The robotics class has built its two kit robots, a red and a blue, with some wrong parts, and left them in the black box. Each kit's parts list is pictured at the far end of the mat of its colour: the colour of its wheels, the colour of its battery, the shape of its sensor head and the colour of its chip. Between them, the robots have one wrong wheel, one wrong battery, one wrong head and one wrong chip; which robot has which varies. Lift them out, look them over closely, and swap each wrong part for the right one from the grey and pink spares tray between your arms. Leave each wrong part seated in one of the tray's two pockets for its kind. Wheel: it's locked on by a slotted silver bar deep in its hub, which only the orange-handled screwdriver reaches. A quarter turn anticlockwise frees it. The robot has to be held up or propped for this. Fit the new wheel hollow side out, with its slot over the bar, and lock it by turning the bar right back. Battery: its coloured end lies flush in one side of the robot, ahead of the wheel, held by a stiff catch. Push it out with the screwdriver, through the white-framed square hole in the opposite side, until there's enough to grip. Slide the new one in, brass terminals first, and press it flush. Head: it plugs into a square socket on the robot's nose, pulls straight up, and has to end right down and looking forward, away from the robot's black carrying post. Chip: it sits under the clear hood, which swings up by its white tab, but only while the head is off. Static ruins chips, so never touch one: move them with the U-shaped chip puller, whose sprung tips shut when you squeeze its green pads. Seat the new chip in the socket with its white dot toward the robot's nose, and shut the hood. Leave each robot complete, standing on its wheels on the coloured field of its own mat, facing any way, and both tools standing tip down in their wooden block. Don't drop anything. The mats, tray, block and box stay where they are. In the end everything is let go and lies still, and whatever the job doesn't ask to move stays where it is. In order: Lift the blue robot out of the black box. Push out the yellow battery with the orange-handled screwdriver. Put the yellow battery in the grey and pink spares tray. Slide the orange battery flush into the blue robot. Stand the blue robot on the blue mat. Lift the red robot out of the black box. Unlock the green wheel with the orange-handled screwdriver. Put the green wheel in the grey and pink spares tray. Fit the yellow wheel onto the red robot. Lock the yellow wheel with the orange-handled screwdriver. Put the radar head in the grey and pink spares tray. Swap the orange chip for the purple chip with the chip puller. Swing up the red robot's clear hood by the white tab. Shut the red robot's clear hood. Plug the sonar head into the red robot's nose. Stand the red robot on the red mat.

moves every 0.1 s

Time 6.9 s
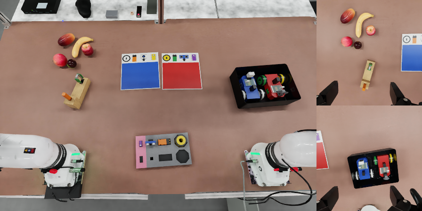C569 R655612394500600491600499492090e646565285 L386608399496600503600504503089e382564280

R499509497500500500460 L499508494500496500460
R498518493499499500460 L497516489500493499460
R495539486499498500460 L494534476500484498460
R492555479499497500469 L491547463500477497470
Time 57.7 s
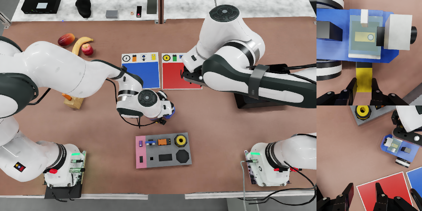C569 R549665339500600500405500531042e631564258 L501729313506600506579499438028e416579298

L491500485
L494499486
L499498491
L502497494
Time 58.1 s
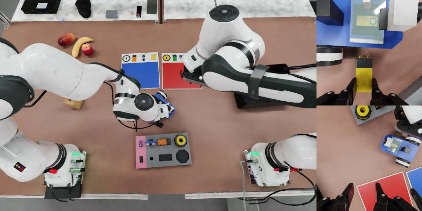C569 R549665339500600500405500531042e631564258 L497729310505600505579499438028e415577296

L505497497
L506497498
L507498498
L507498498
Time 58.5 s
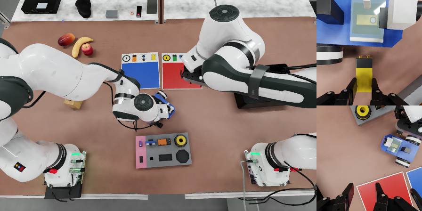C569 R549665339500600500405500531042e631564258 L497729309506600506579499438028e415577296

L506498498
L505498500
L504499501
L503499502
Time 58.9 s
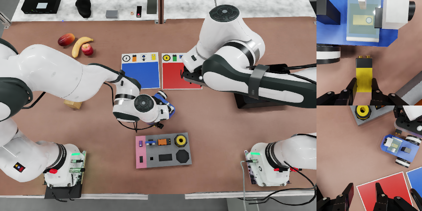C569 R549665339500600500405500531042e631564258 L498728309506600506578499438028e415577295

L502500502
L501501501
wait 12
L499494498
L496486495
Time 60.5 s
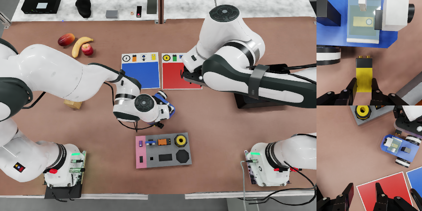C569 R549665339500600500405500531042e631564258 L499728309506600506578499438028e415577295

L493475492
L490464489
L490449482500507501490
L489439476501515501490
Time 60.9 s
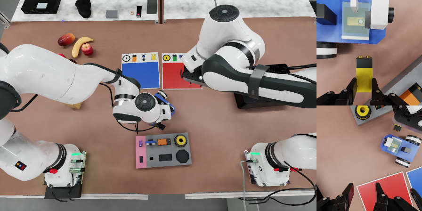C569 R549665339500600500405500531042e631564258 L501720304506600503577497436028e411573291

L493434461502525502490
L496434449503533503490
L501452435504537503490
L506470426504538502490
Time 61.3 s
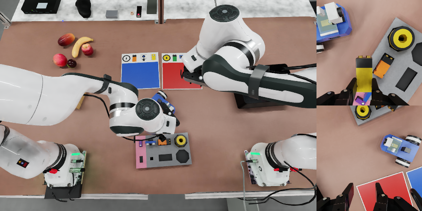C569 R549665339500600500405500531042e631564258 L504703288505600503553499415028e405567276

L509499427502538502490
L511522429499537502490
L510538446498532502490
L512548456495527502490
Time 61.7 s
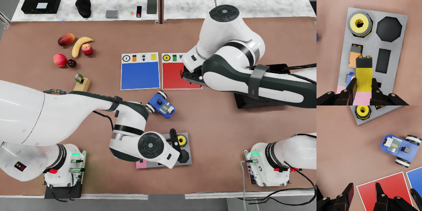C569 R549665339500600500405500531042e631564258 L506706268505600507519506402028e408568274

L512549470493518502490
L511548479493512502490
L509540487494507501490
L508531491496503500490
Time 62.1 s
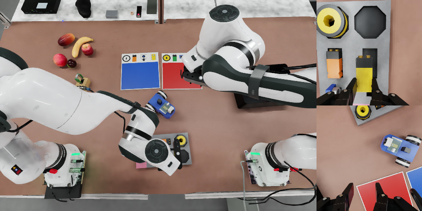C569 R549665339500600500405500531042e631564258 L507719262502600502506502400028e418575285

L507518494497501499490
L506507496
L505501497
L504498498
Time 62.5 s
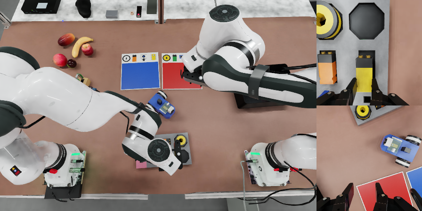C569 R549665339500600500405500531042e631564258 L508723262502600500506500400028e422577288

L504498498
L503498498
L502499499
hold
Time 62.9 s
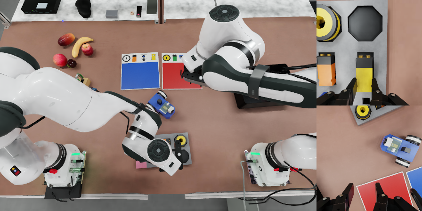C569 R549665339500600500405500531042e631564258 L509723261503600500506500400028e422578287

hold
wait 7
L498503500
L498508500
L498509499
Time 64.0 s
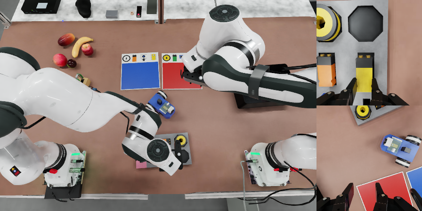C569 R549665339500600500405500531042e631564258 L509723261504600500505500400028e422578287

L499510499
L500509498
L501509497
L501509497
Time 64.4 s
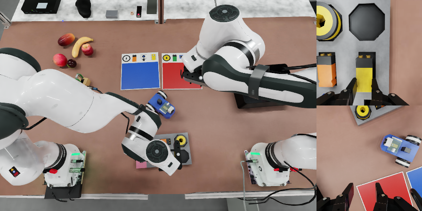C569 R549665339500600500405500531042e631564258 L508725262504600502505501400028e423578287

L501510496
L501510496
L501510495
L501509495
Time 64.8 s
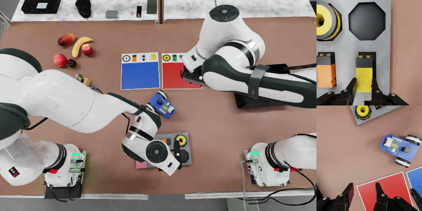C569 R549665339500600500405500531042e631564258 L508726262504600502505502400028e423578287

L502508496
L502507496
L502507496
L502506496
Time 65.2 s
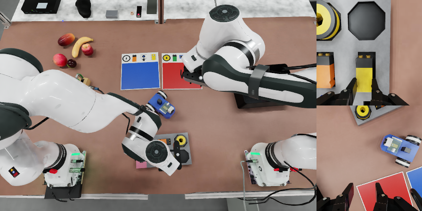C569 R549665339500600500405500531042e631564258 L508726262504600502505501400028e424579287

L502506497
L502505497
L501504499
hold
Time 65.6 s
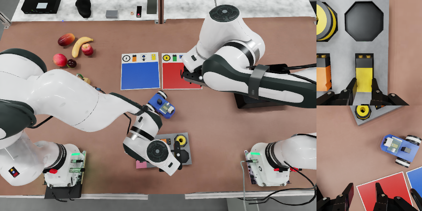C569 R549665339500600500405500531042e631564258 L509727261504600500506500400028e425580288

hold
hold
R497508501497502502460 L499500501501500500516
R495516502494503503460 L499500501501500500516
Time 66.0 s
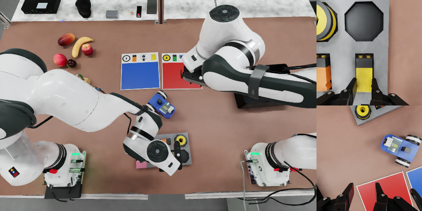C569 R549666339500600500405500531034e631564259 L509727261504600500506500400032e425580288

R488533504488507507460 L499500501501500500516
R479549505482509510474 L499500501500500500510
R469567508474512514489 L500498501
R463581510469514516500 L502496501
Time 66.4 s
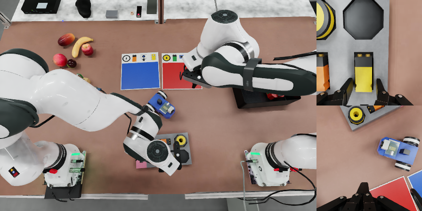C569 R547677339492599489408497539001e630564269 L508729261503600500506499400044e425580289

R459588513465516518500 L502495501
R456589515464516519500 L502495501
R454583516464515520500 L500488501
R453577517466514520500 L499480501
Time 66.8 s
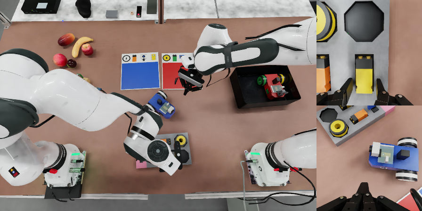C569 R540702342475590463416499555001e628572298 L509728261504600500506499400044e425580289

R455565515471512519500 L497470500
R458555513476511517500 L495462501
R462543508482508514500 L492452509
R465533503486506512500 L488445516
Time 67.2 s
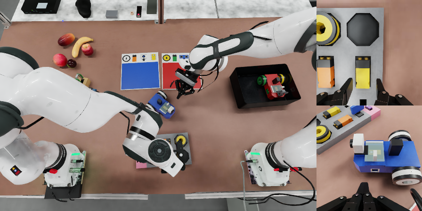C569 R533720343461577449423502563001e627588320 L511718260505600499507498400044e420576286

R469522499491504509500 L484450536502501499500
R472515496494502508500 L479458554502501498500
R476507497496502507500 L477486560503500497500
R479502498496501506500 L476510557502500498500
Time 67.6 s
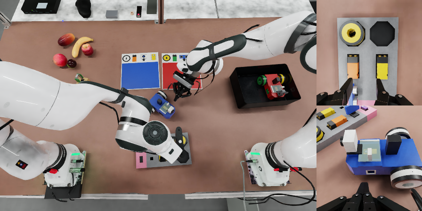C569 R529725342458574447424503565001e626593325 L510707274507600501507500400044e410570282

R482500500496501506500 L482528536
R484500502496501506500 L488536519
R485500502496501506500 L495535506498502499500
R485500502496501506500 L500531496497501499500
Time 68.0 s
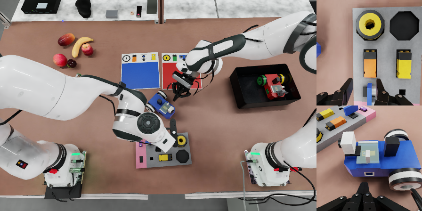C569 R528725342458574447424502565001e626594326 L506714283508600503506502400044e410571285

R487501501496501505500 L502522493497500499500
R491502500497501504500 L503513494
R496501500498500502500 L504505497
L504501499
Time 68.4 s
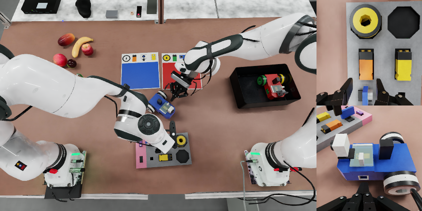C569 R525726343454570446424501565001e625597328 L505719281508600500506500400044e413573289

R502497500 L503501500
R503496499 L502501500
R503497498 L502502500
R504499498 L501502499
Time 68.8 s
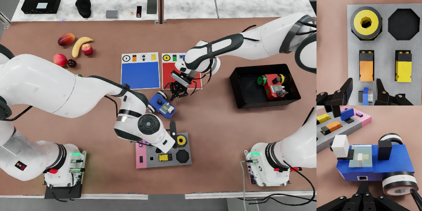C569 R524726343453569445424501566001e626597329 L506719282509600501506500400044e413573289

R504499498 L500502499
R504499499 L500502499
R504500499
R504500499
